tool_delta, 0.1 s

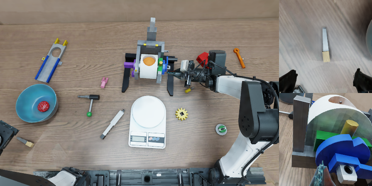R 118 679 342, -96 23 19, 13 -23 96, 0. L -481 659 69, -23 97 12, 48 0 88, 63. Camera 792, -1 94 35, 100 1 0

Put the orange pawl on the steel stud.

R501502495499500499500 L500500500500500500501
